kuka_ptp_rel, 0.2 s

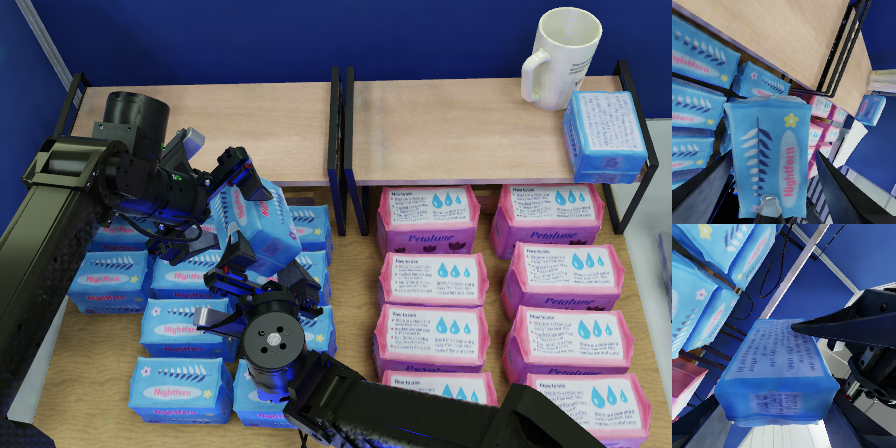R joints 60 128 86 44 45 -128, 406 149 202, 96 26 -2, -14 57 81, 72. L joints -7 105 106 -62 26 -40, 430 171 218, 32 -50 -81, 34 -73 59, 88. Camera 5 -5 859, 54 8 -83, 5 -100 -6

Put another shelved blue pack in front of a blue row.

R: GRIP(31.8)
L: PTP_REL {A1 -0.21, A2 0.34, A3 -0.09, A4 0.49, A5 -0.03, A6 -0.19}
L: GRIP(84.1)
